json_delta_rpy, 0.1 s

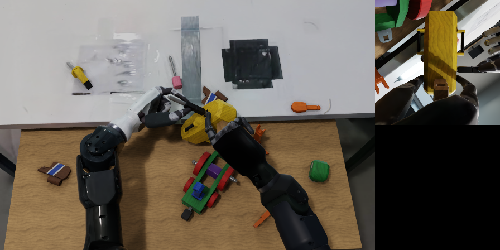R 522 -79 75, 92 18 -35, 5 82 58, 56, tips 0 93 172, 1 166 187, -13 98 116, -31 103 119, -51 105 116. L 541 -3 106, 11 -98 14, 99 9 -13, 11, tips 37 97 172, 37 129 181, 37 94 119, 53 96 115, 70 102 112. Camera 126 -17 905, 42 2 -91, 4 -100 0

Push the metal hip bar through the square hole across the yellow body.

{"right": {"grip": 0.12}, "left": {"position": {"x": -0.3, "y": -2.5, "z": -1.6}, "grip": 0.00}}
